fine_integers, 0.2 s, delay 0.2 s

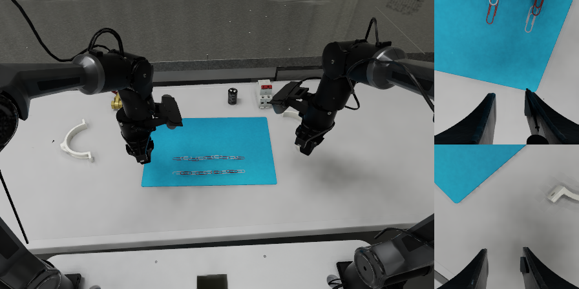R 260 -222 99, -3 0 -100, 75 -66 -2, 26. L 272 144 76, 0 -1 -100, -97 -25 0, 26. Camera -148 -5 596, 64 -2 -76, -4 -100 0
26039,-22202,9940,-28518,-12943,465,2600,27184,14430,7618,24827,-19194,58,2629

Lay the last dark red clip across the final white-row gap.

26019,-22176,9932,-28505,-12942,470,2666,26776,17528,9089,25966,-17548,-240,2672
